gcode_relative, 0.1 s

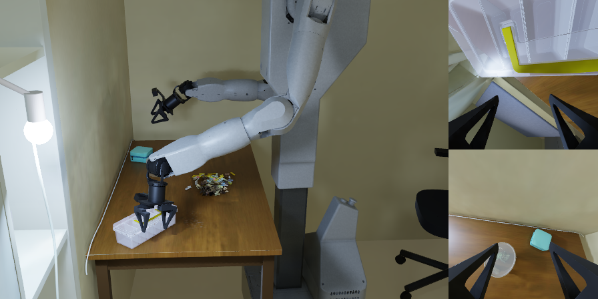R 603 -277 256, 78 -6 -62, 4 -99 14, 89. L 581 449 76, 10 26 -96, -77 -59 -24, 89. Base. Camera 490 1912 885, -9 -93 -34, -100 10 0

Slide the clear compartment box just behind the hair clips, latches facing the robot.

T2 G91 G1 X-0.5 Y-6.2 Z-11.8 A-0.4 B0.7 C0.2 S89.1
